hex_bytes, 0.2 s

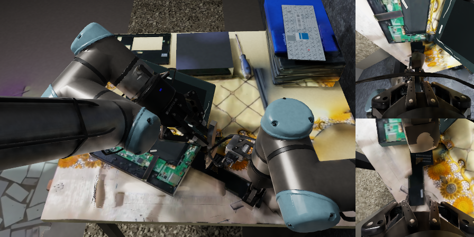R 151 695 276, 0 100 0, 59 0 81, 54. L 27 551 349, 71 61 -35, 50 -9 86, 19. Camera 716, -5 81 59, 100 6 0

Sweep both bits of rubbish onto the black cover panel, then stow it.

800800800800800800D4B7F47FF7FA800800800FFF
